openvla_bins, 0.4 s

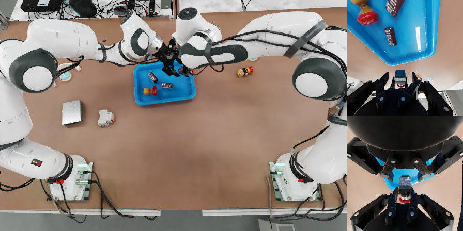R 73 -223 1050, 7 39 92, 24 -90 36, 39. L 32 -236 1058, 63 43 64, 25 -90 36, 75. Camera 1029, -6 -38 -92

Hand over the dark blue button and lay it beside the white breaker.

128 128 128 128 128 128 0 128 128 128 128 128 128 204
